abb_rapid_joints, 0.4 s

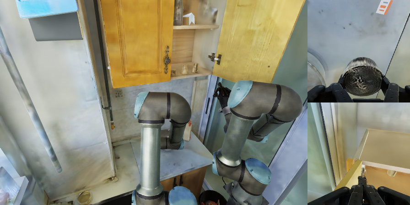R joints 45 -92 147 -271 -64 15, 423 -277 688, 83 -20 52, 26 96 -4, 0. L joints 66 -59 126 -175 -80 -31, 566 159 147, 33 5 -94, -16 99 -1, 65. Camera -269 436 1055, 82 -31 -49, -35 -94 0
T_ROB_R: MoveAbsJ [45.1,-91.6,147.2,-271.4,-64.2,15.3], vmax, fine, tool0;
T_ROB_R: g_MoveTo 0.4;
T_ROB_L: MoveAbsJ [66.2,-59.1,126.4,-174.9,-80.4,-30.6], vmax, fine, tool0;
T_ROB_L: g_MoveTo 64.7;

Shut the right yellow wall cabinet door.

T_ROB_R: MoveAbsJ [41.7,-87.4,147.5,-278.5,-64.9,16.9], vmax, fine, tool0;
T_ROB_R: g_MoveTo 0.0;
T_ROB_L: MoveAbsJ [68.5,-60.1,128.5,-175.7,-81.3,-29.5], vmax, fine, tool0;
T_ROB_L: g_MoveTo 24.4;
